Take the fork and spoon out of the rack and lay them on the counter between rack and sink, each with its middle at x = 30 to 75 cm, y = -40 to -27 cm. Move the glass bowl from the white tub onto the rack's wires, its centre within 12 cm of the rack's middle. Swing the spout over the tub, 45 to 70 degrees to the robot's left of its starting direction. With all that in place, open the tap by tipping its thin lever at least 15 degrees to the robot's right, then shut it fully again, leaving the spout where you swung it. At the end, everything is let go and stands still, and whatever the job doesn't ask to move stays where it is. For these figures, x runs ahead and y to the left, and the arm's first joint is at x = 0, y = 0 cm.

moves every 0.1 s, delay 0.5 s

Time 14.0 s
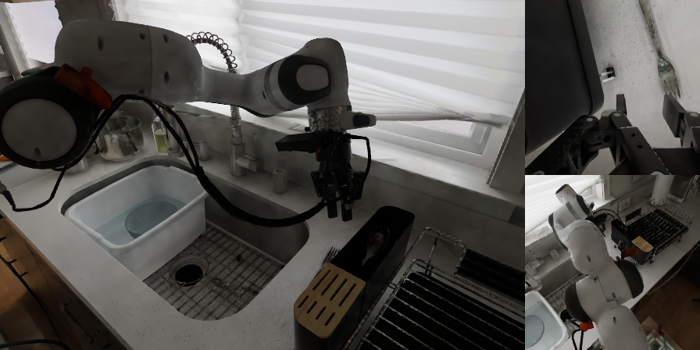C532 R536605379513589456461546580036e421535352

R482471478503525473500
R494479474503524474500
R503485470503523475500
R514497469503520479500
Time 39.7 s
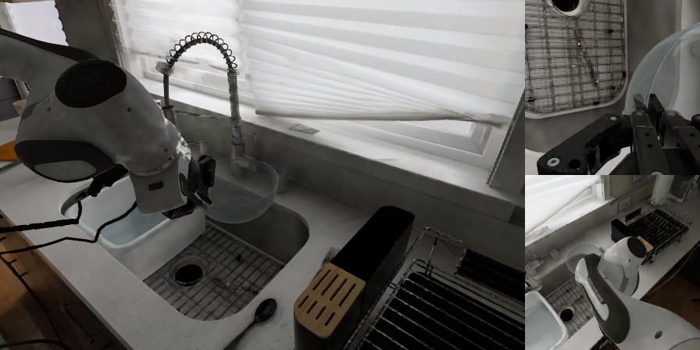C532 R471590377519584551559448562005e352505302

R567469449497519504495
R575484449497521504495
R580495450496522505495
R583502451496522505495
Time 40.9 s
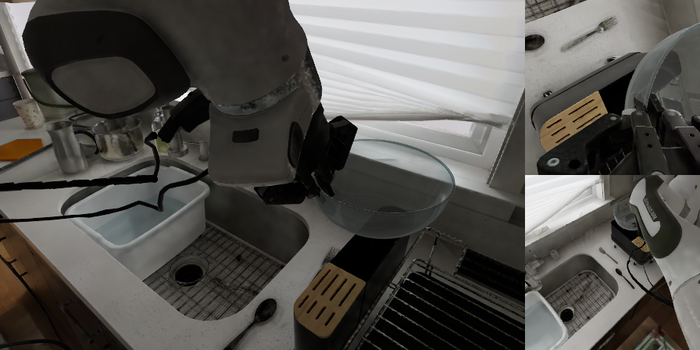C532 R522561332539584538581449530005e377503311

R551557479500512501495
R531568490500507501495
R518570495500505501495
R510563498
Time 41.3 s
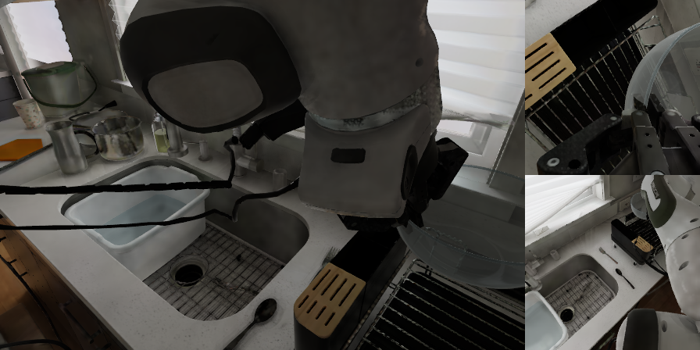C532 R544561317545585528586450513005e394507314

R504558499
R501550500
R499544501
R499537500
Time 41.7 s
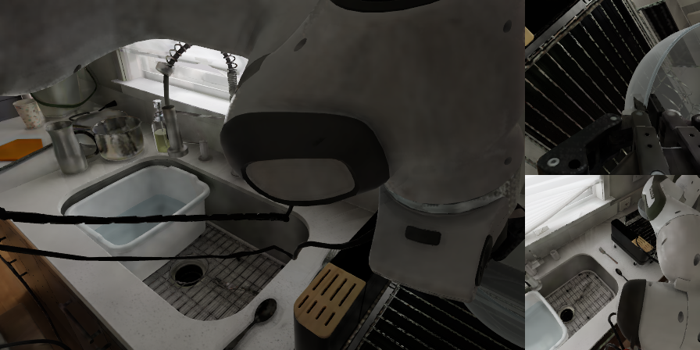C532 R556579312546585524587451506005e408512316

R499532500
R499525499
R499520499
R499514499
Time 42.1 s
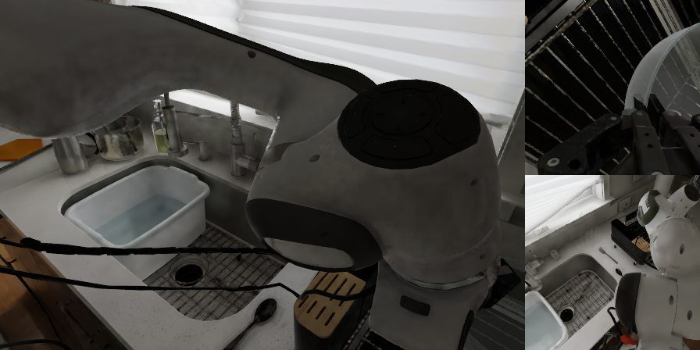C532 R557595312546586524588452505005e413515317

R499509500
R499506500500501499525
R498504500500501499525
R498505500500501499523
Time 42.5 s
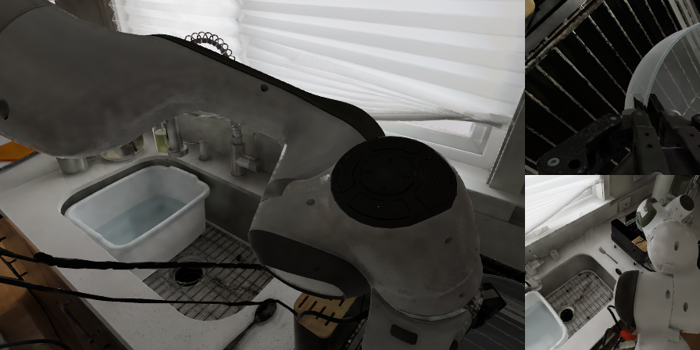C532 R557602312546586524587452505005e415516318

R496507501500501500514
R494510501500500501506
R493510500
R494508499
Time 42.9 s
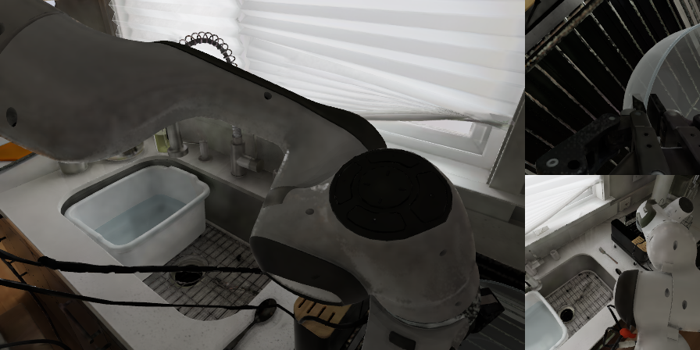C532 R558603311547585524587451505016e415517318

R496504499
R498501500
hold
R499498500
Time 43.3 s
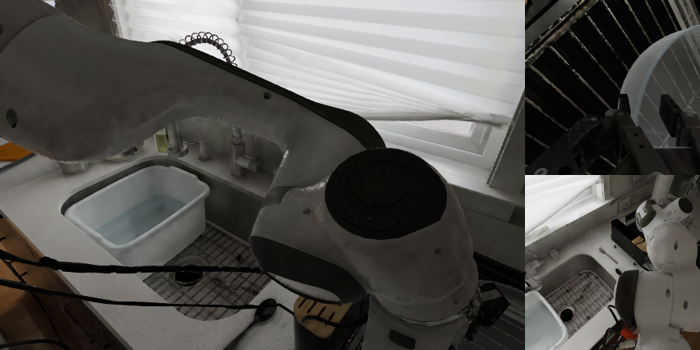C532 R558603312548585524587450504030e415517318

hold
hold
hold
hold
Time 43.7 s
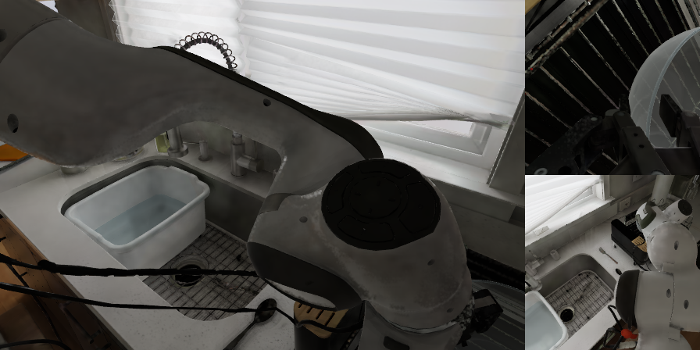C532 R557605312547585524587451504030e415517318

hold
R495491497
R490481494
R483469492
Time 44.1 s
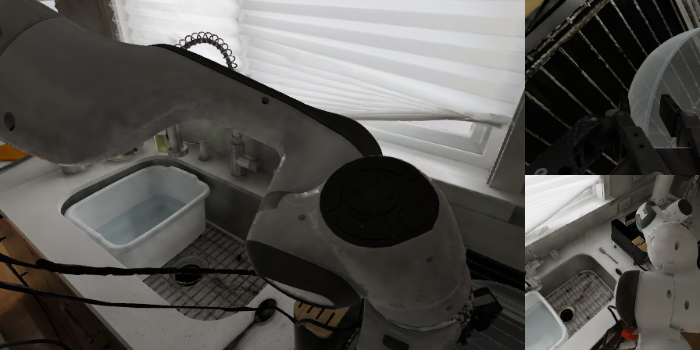C532 R556604312547585524587450504030e414516317

R477461491
R474451500
R474444509502501503500
R472437523502502503500
R469433533501502503500
R462447540496493499500
R456461544492485494500
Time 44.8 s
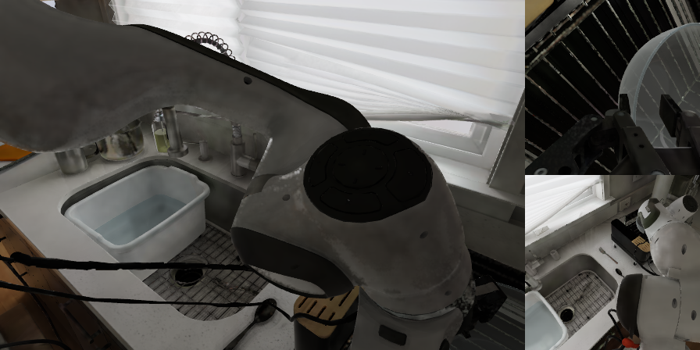C532 R553594309549584523586449506030e408512316

R447482546488478491509
R441495548485473488509
R438502549483470486510
R436504549483469485500
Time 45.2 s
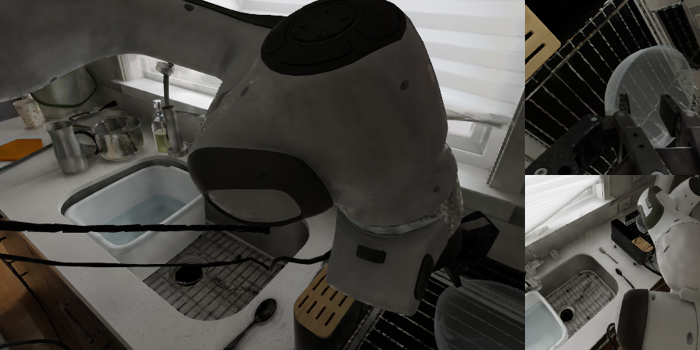C532 R547574317549584524585448509030e396507315

R435503549483469485508
R435502548483468484505
R436501547482468484508
R436500547483468484505
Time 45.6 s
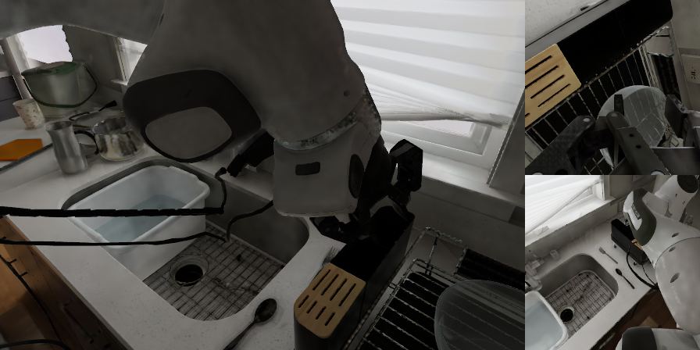C532 R533569332552582525573443536041e381504313

R437501546483469484510
R438501546483468484505
R437503547484470485506
R436504548485472485500
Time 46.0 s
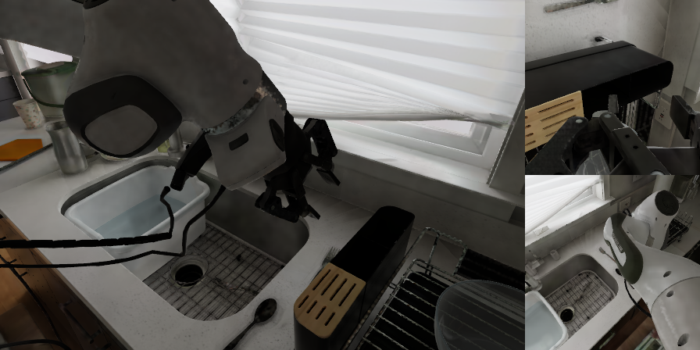C532 R515570348555579529547443567049e365503309

R435505550487474486500
R433507551487475487500
R432508550488476487500
R433508550488477488500
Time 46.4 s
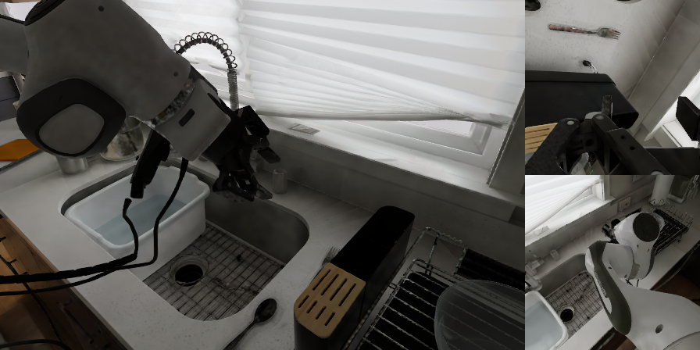C532 R497571364556576533513452587059e352505304

R433509550489477488500
R434508550489477488500
R435508550489477488500
R436508551489477488500
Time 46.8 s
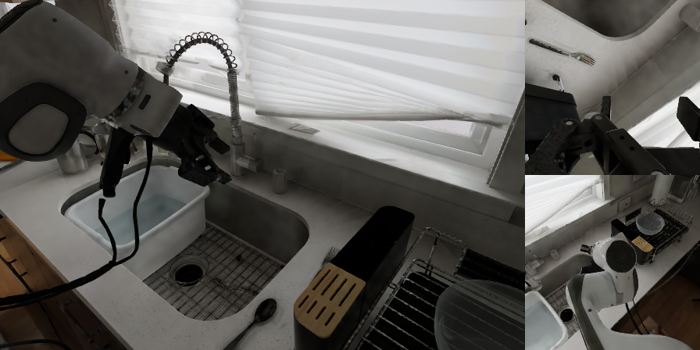C532 R477574380556574537484466592060e342509299

R440506549489478488500
R445505548490479489500
R453503545493484492500
R460501544496488495500
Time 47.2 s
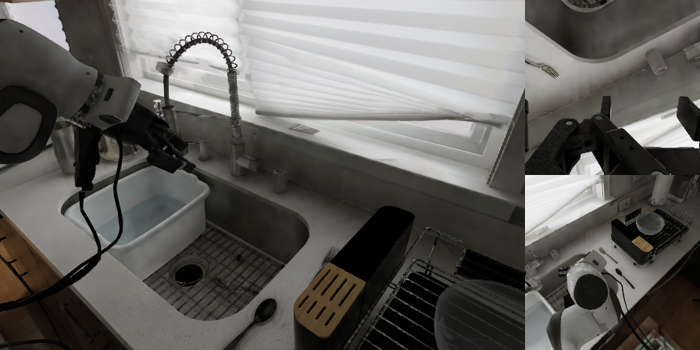C532 R456579396555572541459481589060e335512296

R469500541498493497500
R475498541500497499500
R482496537
R489494533
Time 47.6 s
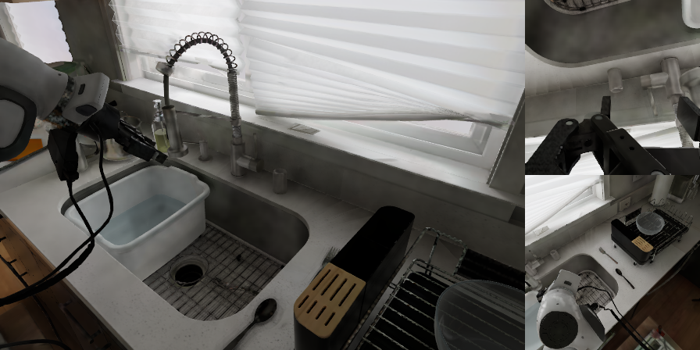C532 R438582410554572544439497579060e332514294

R496493525503501502500
R500493519503501502500
R502493516503501502500
R502492514502501502500
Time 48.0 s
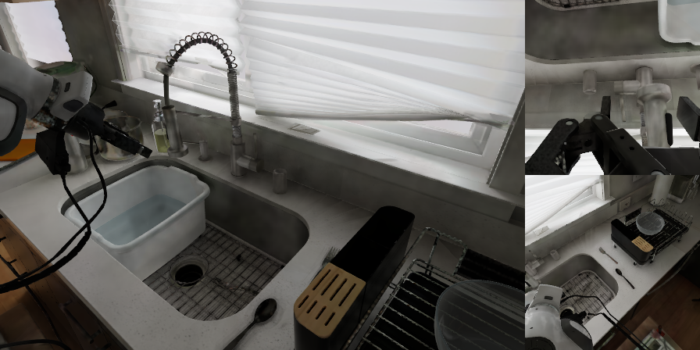C532 R428585418554571545434502575060e330515296

R501492514502501502500
R501492513502501502500
R501494511502501502500
R501497508
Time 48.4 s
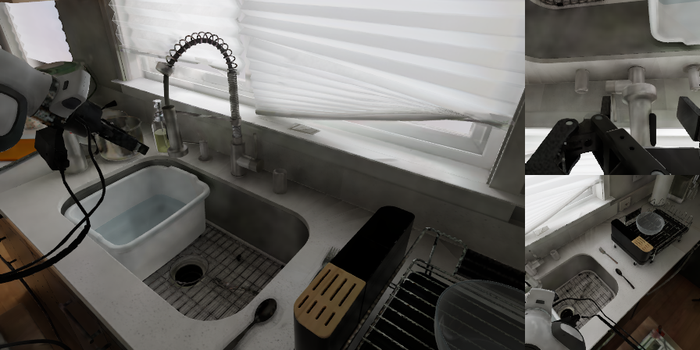C532 R427585421554571546434502575060e330514299

R501499504
hold
hold
R499500498
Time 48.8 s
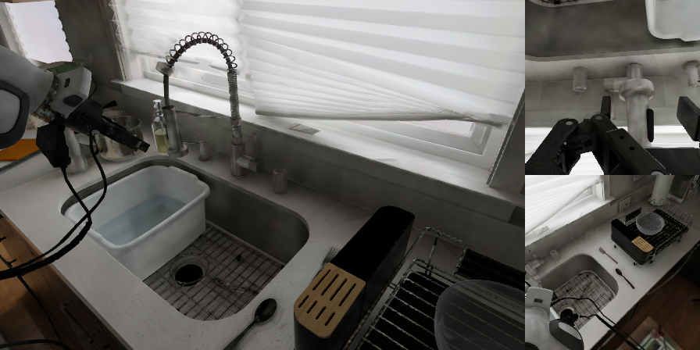C532 R427583423553570547434500575060e331513300

R499500497
R499499497
R499499497
R499500497
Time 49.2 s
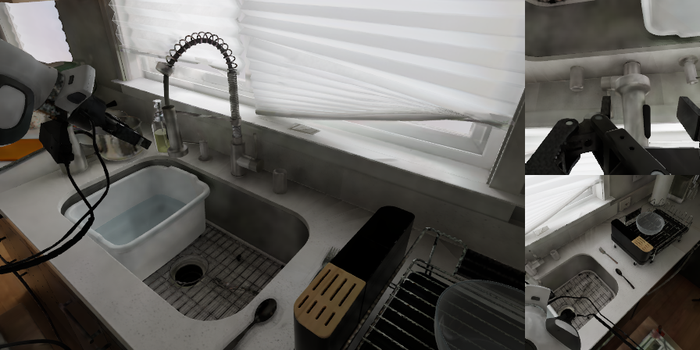C532 R427583425553571547434499576060e333512301

R499499497
R499500497
R499500497
R499501497
R499501498
R499501498
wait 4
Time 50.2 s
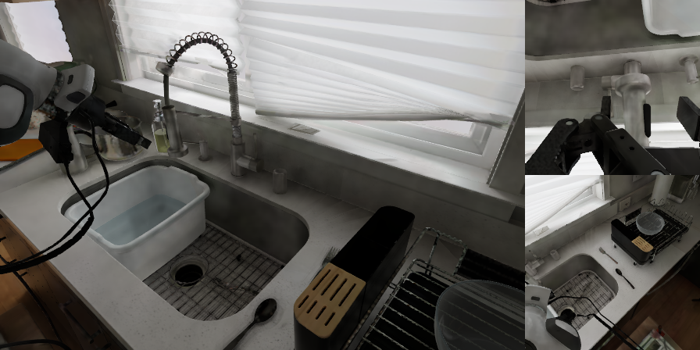C532 R427583425553571547435499576060e332512301

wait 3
R508501508
R516503515
R525505523
R532505531
R533505535
R530505535
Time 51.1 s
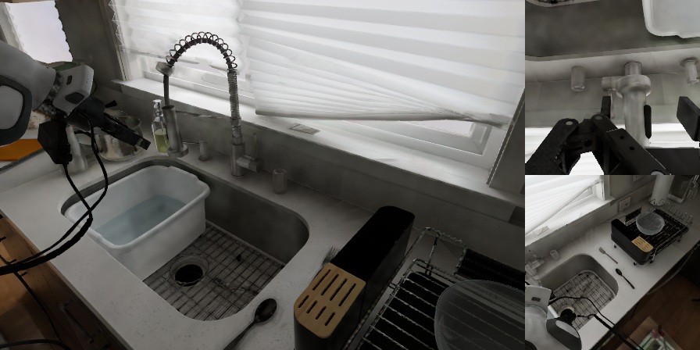C532 R427583424553571547435499576060e333512301

R525504532
R521503529
R517501525
R515501523
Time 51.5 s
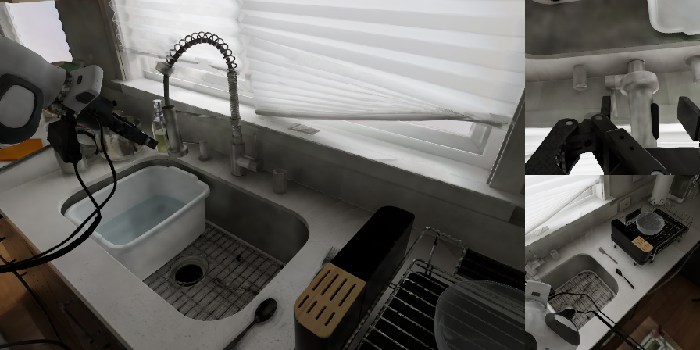C532 R433584427554571545435500576060e336510307

R514500521
R514499521
R508499522502501500489
R502499523502502500489
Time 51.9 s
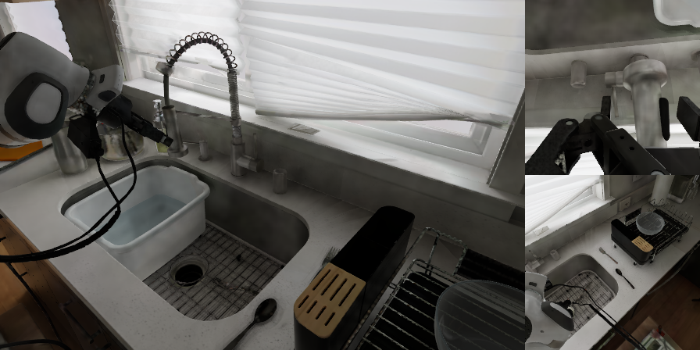C532 R439585433553572545435500576060e341507315

R494499525502503500489
R489499526502503500500
R485498530501505500500
R482498534501506500500
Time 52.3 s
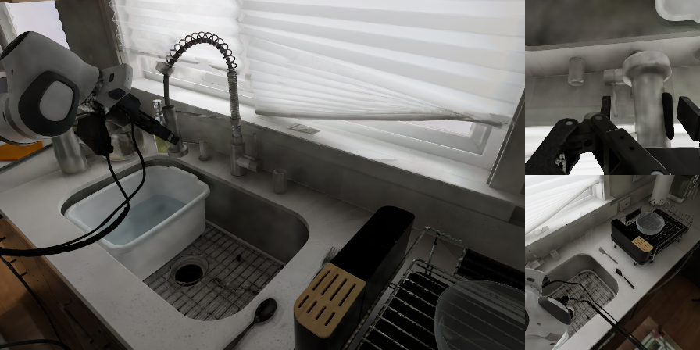C532 R442586436553572545435501576057e344507319

R479497539501507500500
R478496542501508500500
R480495544501508499500
R482494545501508499500
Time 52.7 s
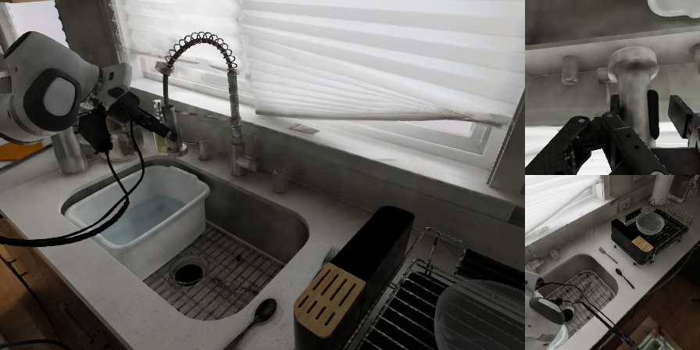C532 R439586441554571544437500578046e342508323

R485494547502508499500
R487493548502508500500
R490493550502507500500
R492493551502507500500
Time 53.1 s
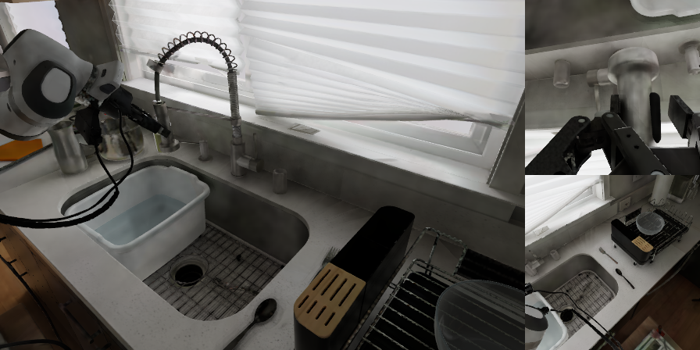C532 R432587450557572540443500582046e338510329

R495492552502507500500
R496492553502508499500
R499491553503508499500
R500491552503507499500
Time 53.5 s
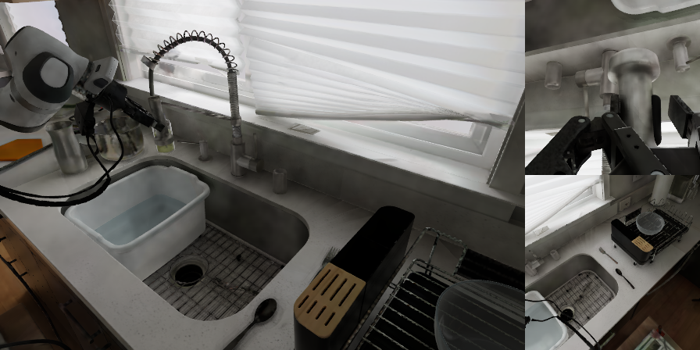C532 R426587461560572535450501586046e336514338

R502491549503506499500
R503491545503506500500
R503492540503505500500
R503492535503504500500
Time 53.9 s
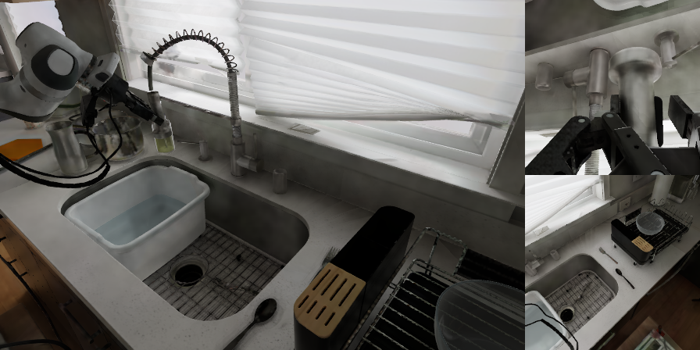C532 R424588473563572530456501590046e336518348

R502492528504503500500
R501492522504501500500
R501492518504501500500
R500492516504500501500
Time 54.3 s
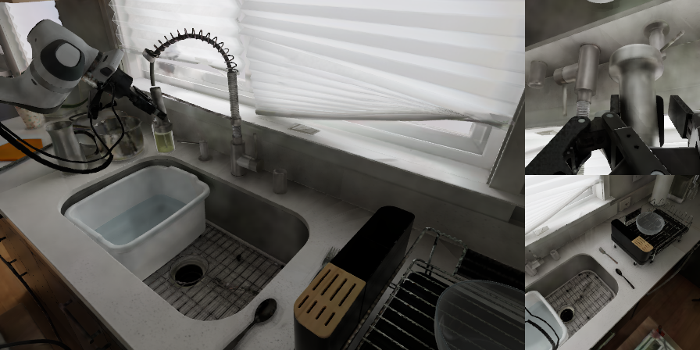C532 R425587482565572525461502592046e337523356

R500492516504500501500
R500492516504500501500
R500492514503500501500
R500494511
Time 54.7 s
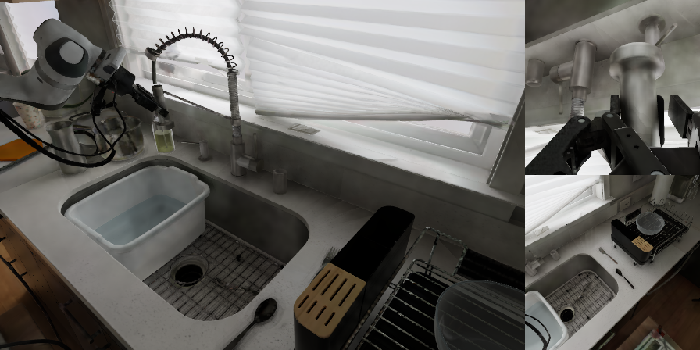C532 R425587485566571524463503593046e337525360

R499496506
R499498503
hold
hold
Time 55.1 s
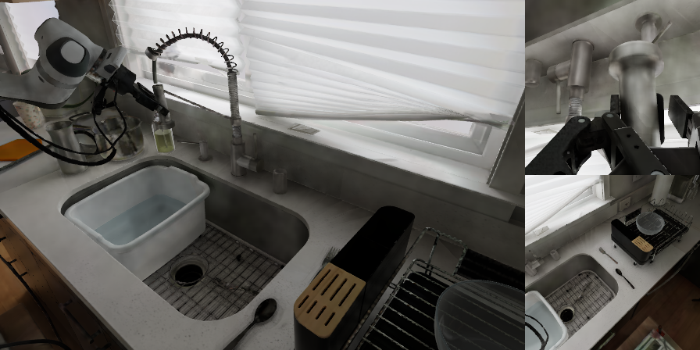C532 R425587487566571525464500593046e337526361

hold
R499501498
R499501498
R499501498
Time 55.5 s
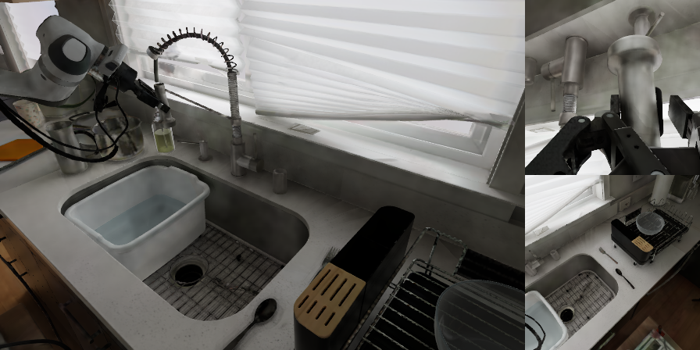C532 R425585489566571526464499593046e338527362

R499501498
R499501498
R499501498
R499501498
R490501493500499500506
R481501488500499500506
R472501482500500500510
R469501477500501500506
R466502473
R466503469
R490504461500497500500
R513506454500491500500
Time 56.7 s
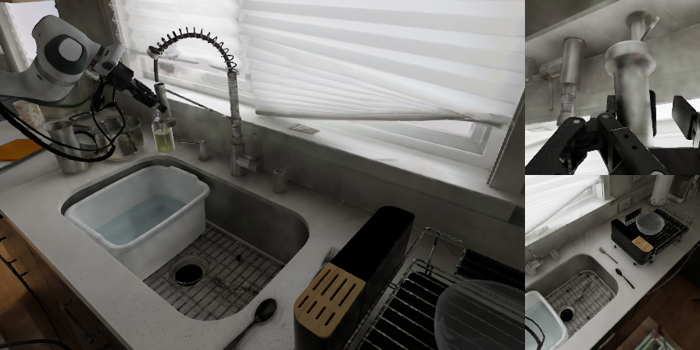C532 R421585488565571527462500593054e335526360

R541508450500485501493
R556512448498481502493
R561518447497478504493
R558523449496476505500
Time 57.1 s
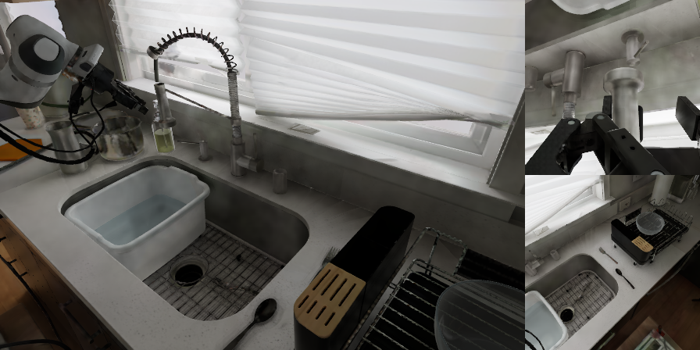C532 R408584483565571528461500592058e330524352

R551526454496476505495
R545529459496476506500
R539529468497477505494
R535529475497478504500
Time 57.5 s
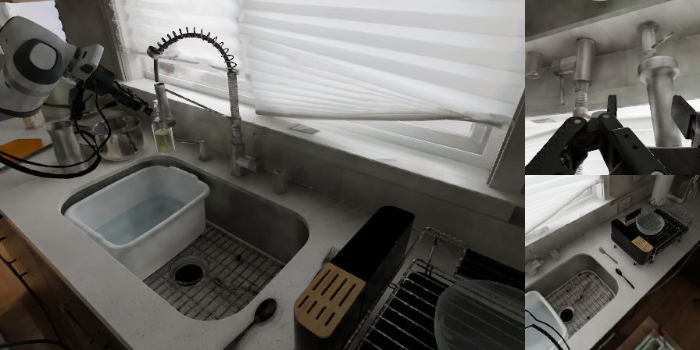C532 R423581470563568537449500586050e333517342

R532530484497479504500
R530529490497481503500
R533529497498483503494
R537529503498484502494
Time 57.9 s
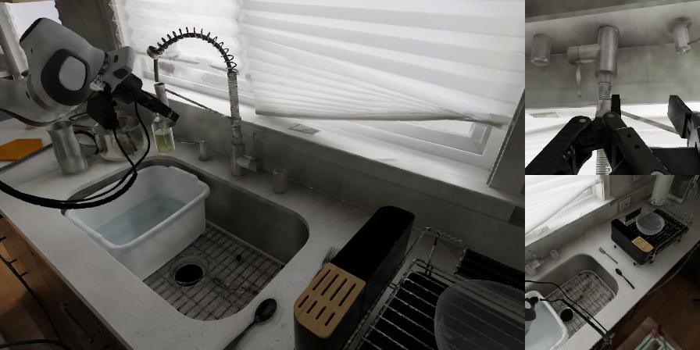C532 R441581457553570548433500574044e349508333

R544529513498485502492
R550530521498485501500
R553532530498486501493
R555534535497486501500
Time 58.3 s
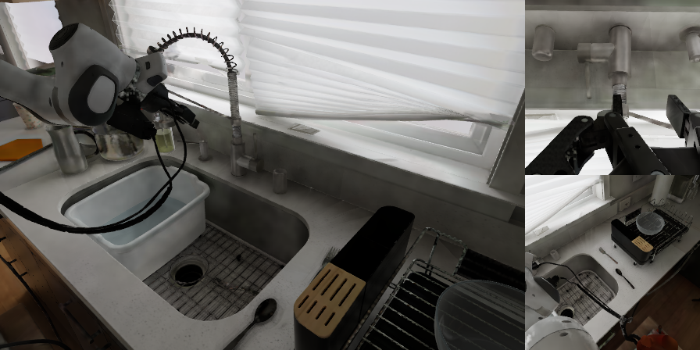C532 R453584451543571555421500562040e366504328

R552533536497487501495
R548531535497488501500
R541529529498490502500
R534527524498491502500
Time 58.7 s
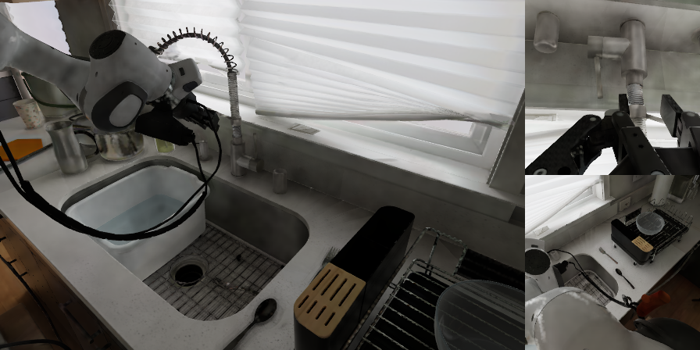C532 R468587453536571560414499552031e379505331

R525524518498493502500
R517522514498494502500
R508520510498496501500
R503519506498497501500
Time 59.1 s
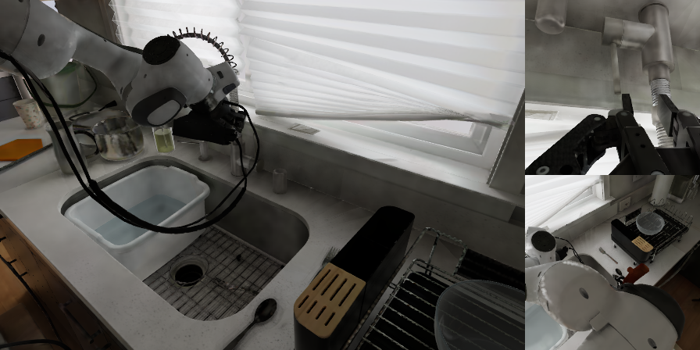C532 R482592461529572563409500542026e393510338

R499519503498497501500
R497519502497497501500
R497519501497498502500
R496519500497498502500
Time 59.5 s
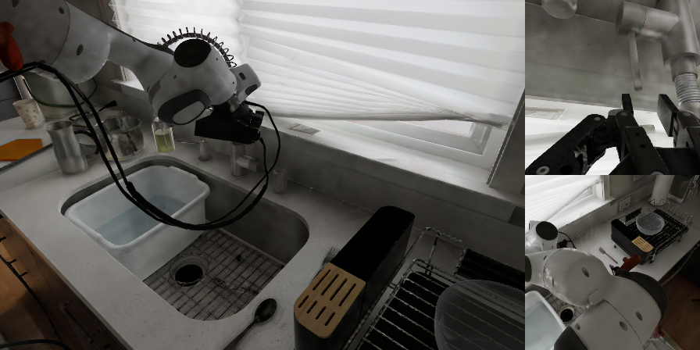C532 R489593465526572564408499539026e400514342

R498517500
R499512500
R500506501
hold
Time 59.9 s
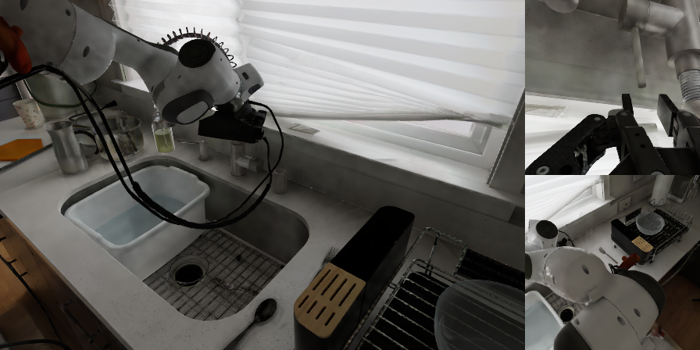C532 R490594466526572564407499538026e401515343

R500498500
R499497500
R499498499
R499499499
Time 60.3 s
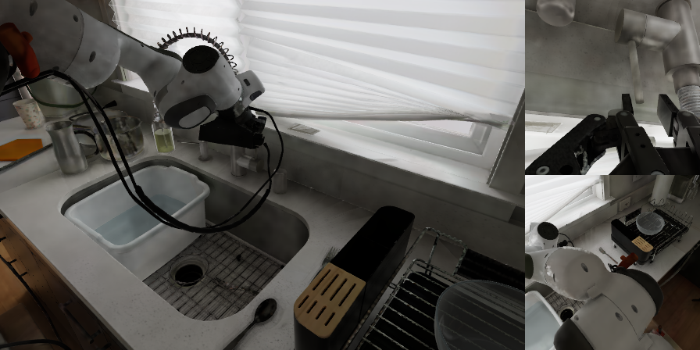C532 R489598466524574563407499536026e403516343

hold
hold
hold
hold
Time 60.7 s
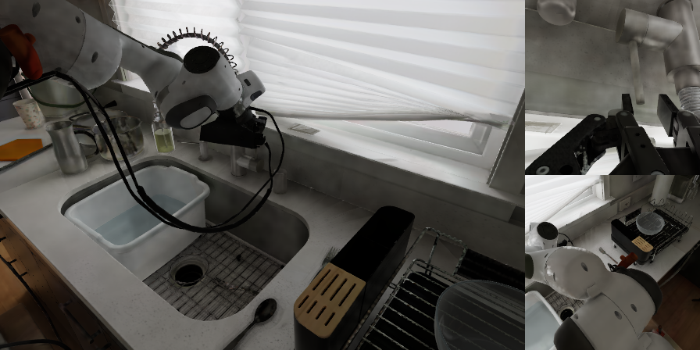C532 R489598466524574563407499536026e403516344

hold
R501507506
R504515513
R506522519
R511526523
R513524523
R515520521
R513513516502501498500
R511507511502501498500
